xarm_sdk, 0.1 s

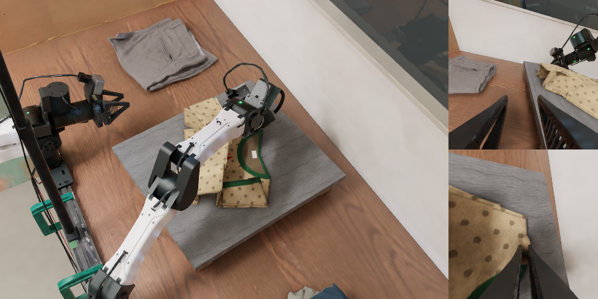R 558 60 107, 39 51 -77, 91 -10 40, 11. L 238 246 166, 99 -1 -14, 2 -98 20, 47. Camera 26 -756 1221, 29 54 -79, 88 -47 0
right.set_servo_cartesian([557.6, 59.8, 106.9, 152.6, -30.2, 98.3])
right.set_gripper_position(100)
left.set_servo_cartesian([237.6, 245.8, 166.1, 124.6, -75.7, 55.8])
left.set_gripper_position(423)

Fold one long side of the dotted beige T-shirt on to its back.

right.set_servo_cartesian([545.1, 53.3, 209.4, 140.2, -27.8, 105.9])
right.set_gripper_position(0)
left.set_servo_cartesian([237.6, 245.8, 166.2, 124.6, -75.7, 55.8])
left.set_gripper_position(359)
